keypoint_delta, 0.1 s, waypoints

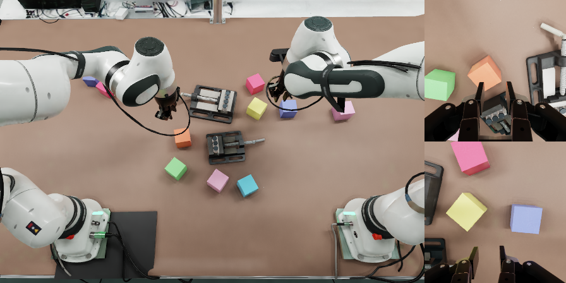R 248 865 506, -5 100 -4, 99 5 12, 31. L -161 856 442, -1 100 0, 41 0 91, 32. Camera 1035, -1 93 36, 100 1 0

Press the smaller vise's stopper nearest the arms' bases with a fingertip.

R500500500495501500504501500 L503499503498501496502501504
